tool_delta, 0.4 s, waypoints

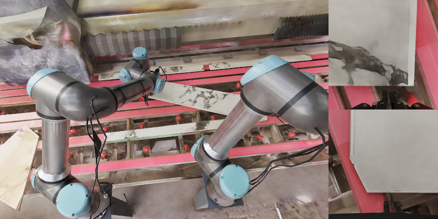R 598 979 532, 1 100 0, 24 0 97, 10. L -133 979 712, 0 100 0, -24 0 -97, 6. Camera 1002, -2 86 50, 100 2 0

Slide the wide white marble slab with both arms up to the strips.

R501500508500500500499 L502501509500500500501
